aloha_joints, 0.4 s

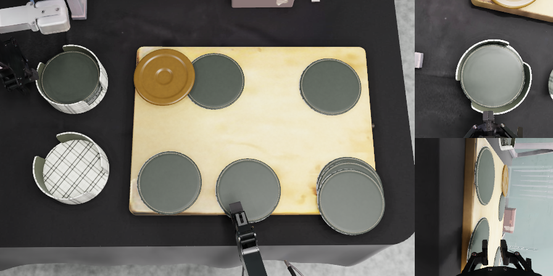R joints -39 74 -36 -126 -35 36 -34, 282 -228 60, 90 27 -34, 33 9 94, 19. L joints -72 29 83 -66 -16 45 -59, 512 128 44, 7 -25 -97, -96 -27 0, 0. Camera 157 -201 873, 29 3 -96, 3 -100 -2
[-1.257, 0.514, 1.453, -1.156, -0.281, 0.782, -1.026, 0.00, -0.672, 1.291, -0.620, -2.193, -0.609, 0.630, -0.585, 0.28]

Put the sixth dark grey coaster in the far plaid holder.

[-1.257, 0.514, 1.453, -1.156, -0.281, 0.782, -1.026, 0.00, -0.758, 1.307, -0.609, -2.176, -0.549, 0.654, -0.698, 0.29]
